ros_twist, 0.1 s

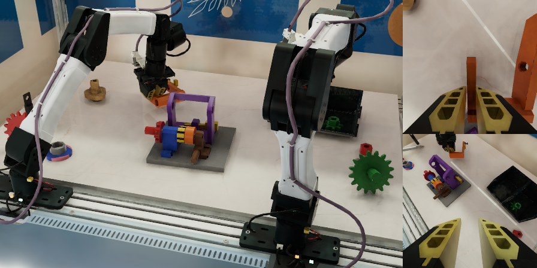R 270 -250 229, 44 51 -74, 75 -66 -1, 27. L 465 165 52, 13 17 -98, 75 -66 -1, 12. Camera -816 -344 756, 82 23 -52, 27 -96 0

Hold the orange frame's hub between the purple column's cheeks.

right_twist: {linear: {x: 0.000, y: 0.000, z: 0.000}, angular: {x: 0.00, y: 0.00, z: 0.00}}
right_gripper: {position: 0.028}
left_twist: {linear: {x: 0.000, y: 0.000, z: 0.000}, angular: {x: 0.00, y: 0.00, z: 0.00}}
left_gripper: {position: 0.000}
